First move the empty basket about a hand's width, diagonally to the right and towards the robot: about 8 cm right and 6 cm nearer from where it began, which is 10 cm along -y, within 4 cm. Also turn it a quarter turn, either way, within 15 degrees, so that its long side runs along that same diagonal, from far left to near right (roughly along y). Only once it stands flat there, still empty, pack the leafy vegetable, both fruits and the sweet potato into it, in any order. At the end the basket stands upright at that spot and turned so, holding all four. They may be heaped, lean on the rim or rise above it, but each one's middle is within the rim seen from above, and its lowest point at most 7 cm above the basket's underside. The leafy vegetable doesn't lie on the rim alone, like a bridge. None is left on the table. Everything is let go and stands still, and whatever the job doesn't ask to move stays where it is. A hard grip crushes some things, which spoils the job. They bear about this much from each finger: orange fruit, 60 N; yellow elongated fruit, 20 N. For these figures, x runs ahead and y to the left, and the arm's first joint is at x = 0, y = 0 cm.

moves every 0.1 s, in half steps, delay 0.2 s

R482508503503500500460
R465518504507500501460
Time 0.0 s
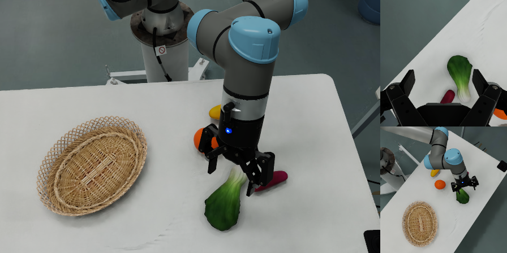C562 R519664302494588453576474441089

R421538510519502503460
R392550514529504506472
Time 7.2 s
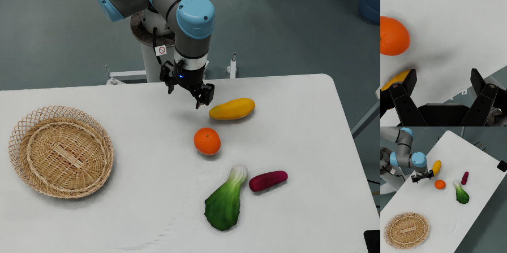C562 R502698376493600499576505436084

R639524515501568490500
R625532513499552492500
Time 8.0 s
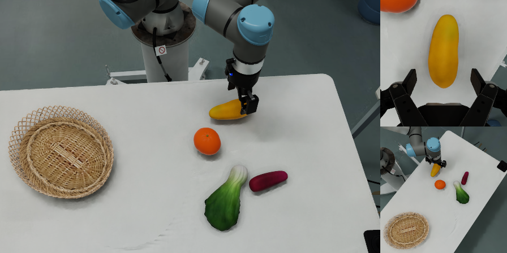C562 R533706379499600500534501406084

R500516500
R500532500
R499556502
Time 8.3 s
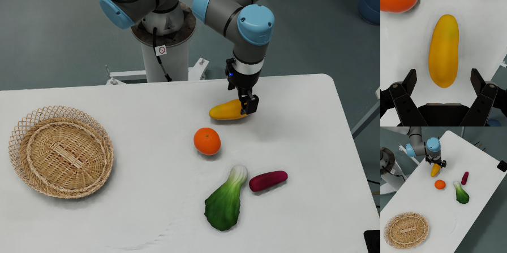C562 R533706379500600500534500406084

R499566502
R499558502
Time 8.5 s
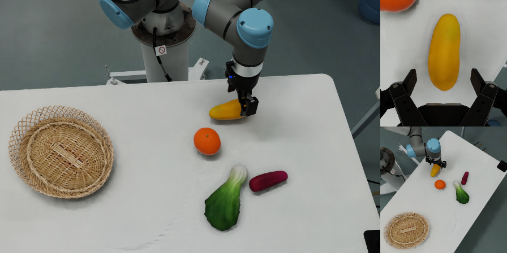C562 R533710379500600500534500406084

R499540502
R500518500500498500473
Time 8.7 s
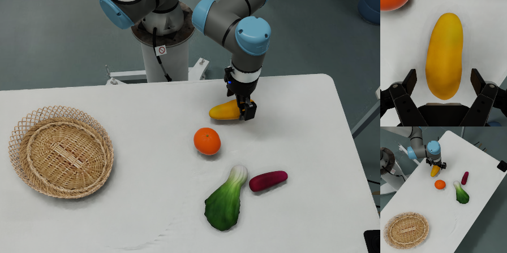C562 R533717379500600500534500406084

R499508502500498500473
R500500500500500500475
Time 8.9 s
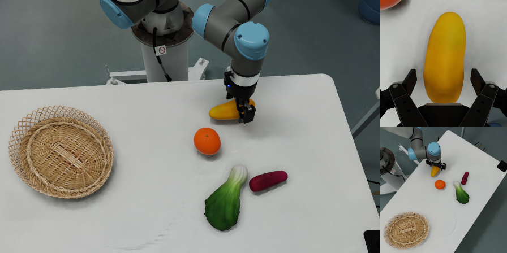C562 R533719379500600500534500406083

R499500502500500500494
hold
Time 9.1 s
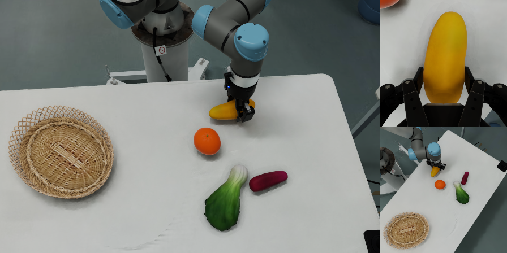C562 R533719379500600500535500406058

hold
hold
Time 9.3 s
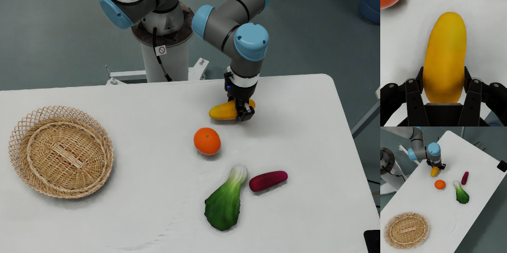C562 R533719379500600500535500406058

hold
R488470498
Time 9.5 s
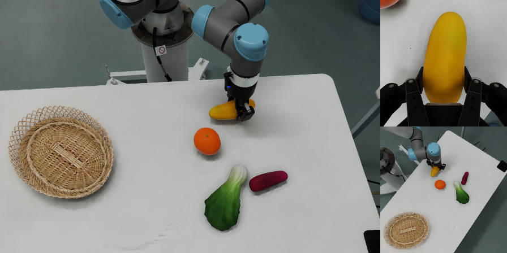C562 R533719379500600500535500406058

R479440498
R457426490
R442436488500496500500
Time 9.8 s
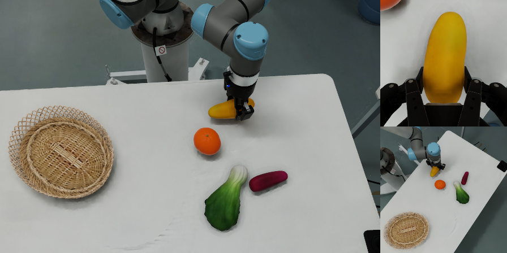C562 R532717379499600500535501406058

R457464490
R484484494
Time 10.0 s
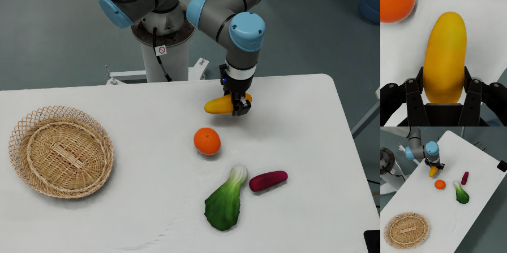C562 R526709378499600500536501407058

R501500498
hold
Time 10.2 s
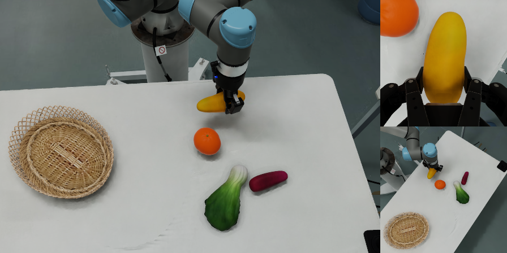C562 R523707377499600500537501407058

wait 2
R483492496500496500500
R465482494
R419470487498488499500
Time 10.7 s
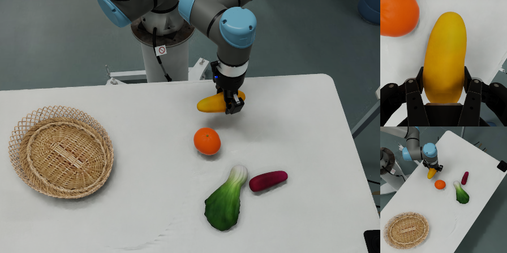C562 R523707377499600500537501407058

R388462481498482499500
R357466477500474500500
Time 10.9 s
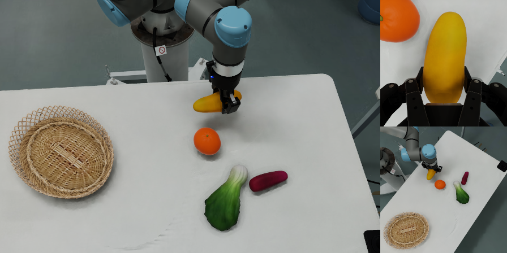C562 R519705377499600500539501408058

R356472476500472500500
R354480474500470500500
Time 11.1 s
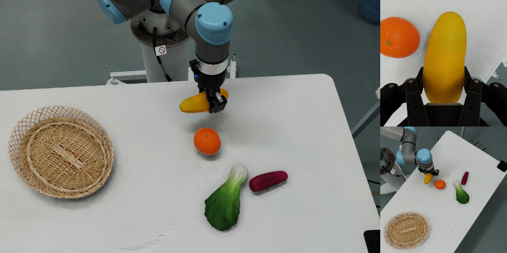C562 R505701374500600500547500412058

R353482476500468500500
R353488476500466500500
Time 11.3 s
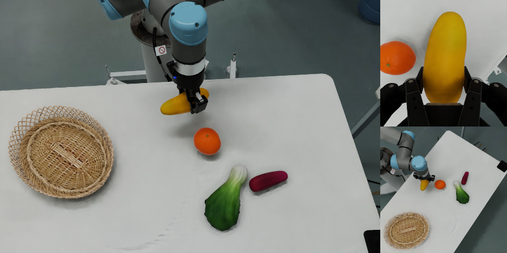C562 R491699372500600500555500416058

R352490474500464500500
R352496474500464500500
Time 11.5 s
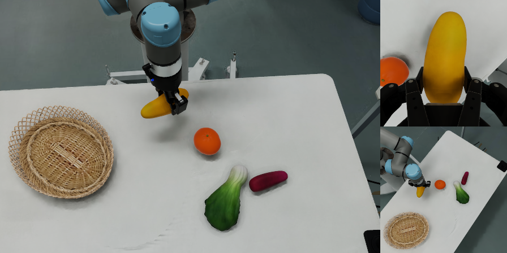C562 R478698370500600500564500423058

R350498476500464500500
R352502477500466500500
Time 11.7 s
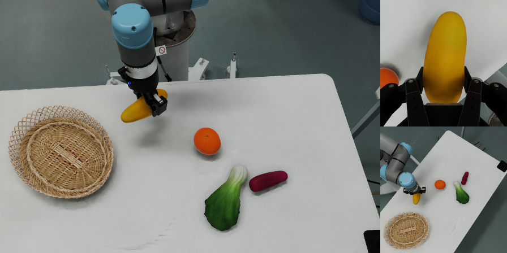C562 R464697367500600500572500431058

R352504474500466500500
R352508474500468500500
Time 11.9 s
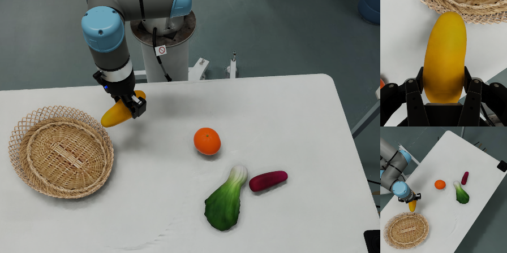C562 R451697365500600500580500440058

R352512474500468500500
R353518476500472500500
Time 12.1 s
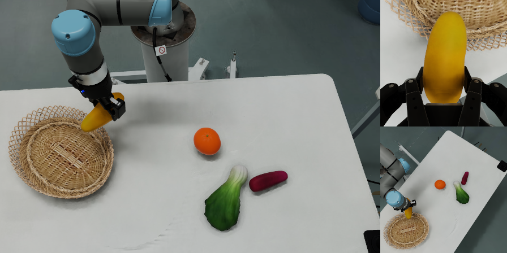C562 R440697363500600500584500446058

R353524476500472500500
R359538478500478500500
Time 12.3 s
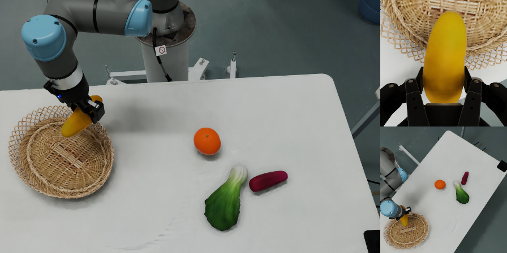C562 R424699360500600500590500457058

R363550479500480500500
R395564485500488500500
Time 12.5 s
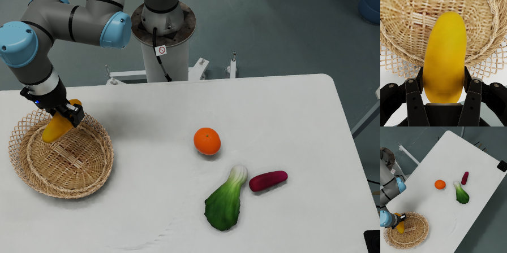C562 R413701359500600500593500462058

R424570488500494500500
R463558495
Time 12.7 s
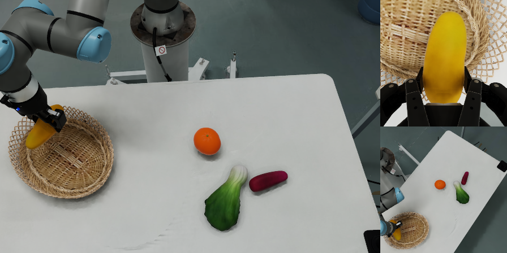C562 R399707357500600500595500469058

R481542497
R496518499500498500511
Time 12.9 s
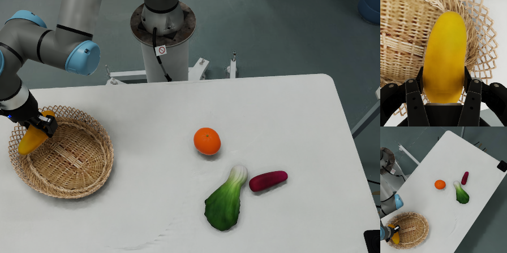C562 R396712356500600500595500469058

R499510502500500500511
R499502502500500500510
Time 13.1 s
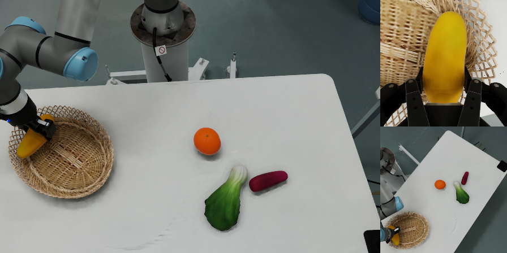C562 R394716356500600500595500469059

hold
hold
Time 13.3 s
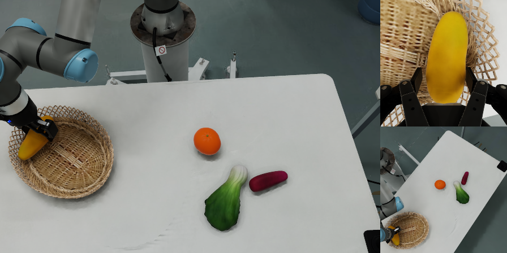C562 R394716356500600499595500469069

hold
R500480503
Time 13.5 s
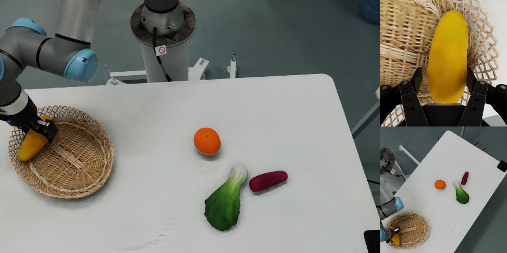C562 R394716356500600499595500469069

R502460501
R526418493500502500500
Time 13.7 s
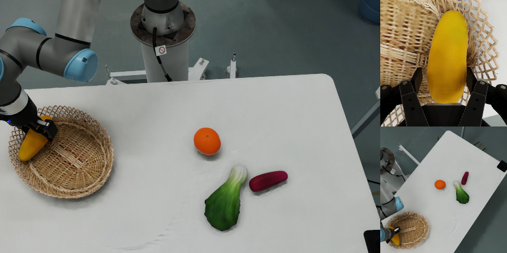C562 R394716356500600500595500469069

R553396487500506500500
R600408477500512500493
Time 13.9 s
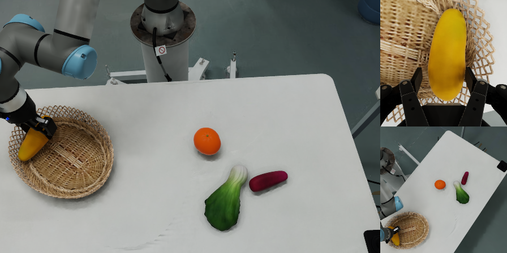C562 R395712356500600500595500469069

R627440471499516502493
R648470467499520502494
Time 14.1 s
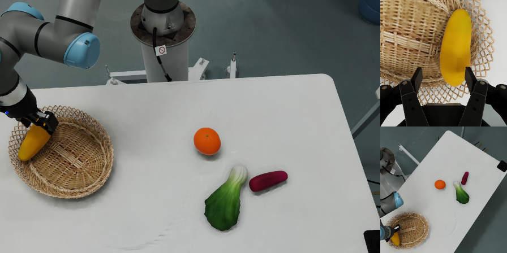C562 R401702355500600501594500467069

R648480470500522500500
R651490470500524500500
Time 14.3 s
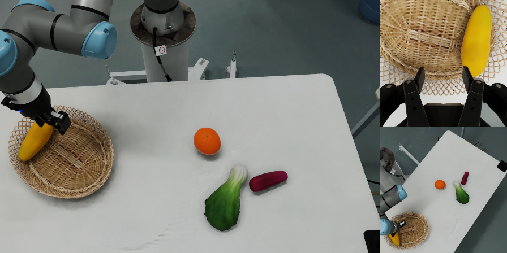C562 R416697351500600500592500460062

R651496470500526500500
R651500470499528502500
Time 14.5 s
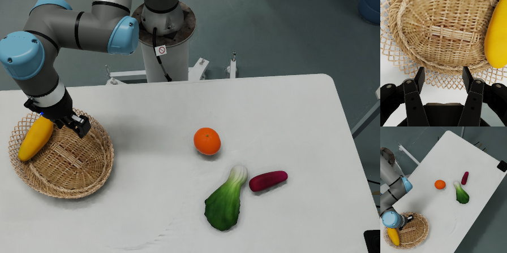C562 R430696349500600501589500453062

R651500470500528500500
R651500470498528499500
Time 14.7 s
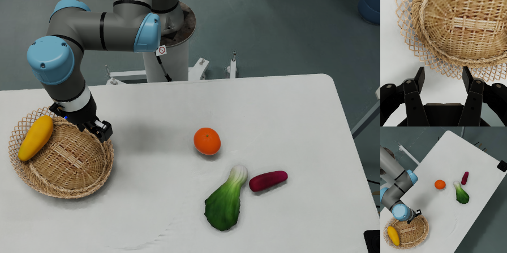C562 R444697346500600501584501446062

R651500470498530499500
R652502468499532502500
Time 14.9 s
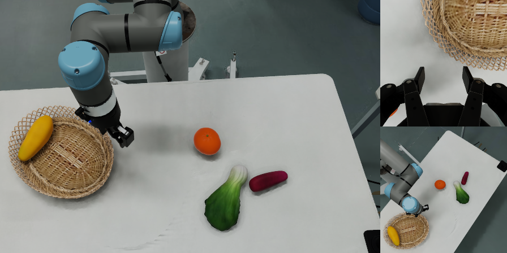C562 R454697344500600501580501440062

R652504468500530500500
R650504467500530500500
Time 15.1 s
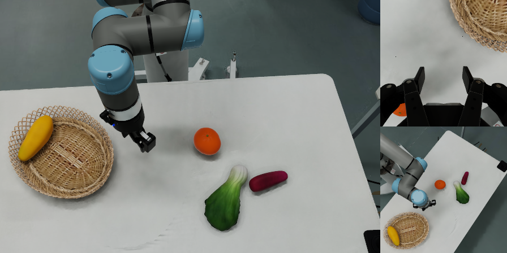C562 R468697341500600500574500433062

R649504469500530500500
R652502468500528500500
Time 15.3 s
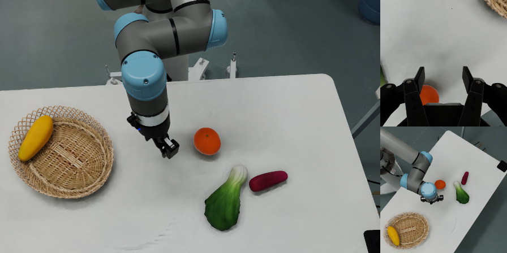C562 R485697338500600500565500424062

R651504470500528500500
R651506470500526500500
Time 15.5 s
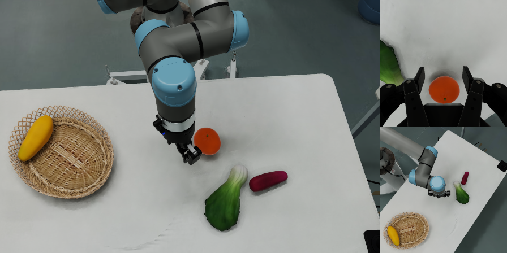C562 R499698335500600500558500418062

R651510470500526500500
R651516470500522500500
